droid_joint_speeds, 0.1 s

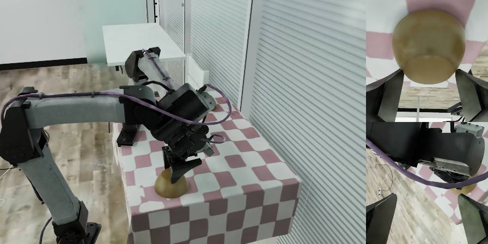R joints 14 78 77 -51 -57 -4, 242 -102 290, 12 90 -43, 69 -38 -62, 87. L joints -50 120 94 -64 -1 -74, 225 -9 63, 2 1 -100, 40 -92 0, 73. Camera 336 -804 725, -8 86 -50, 100 9 0

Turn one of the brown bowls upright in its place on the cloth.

[0.00, 0.00, 0.00, 0.00, 0.00, 0.00, 0.00, 0.00, -0.03, 0.17, -0.19, 0.01, 0.00, 0.63]
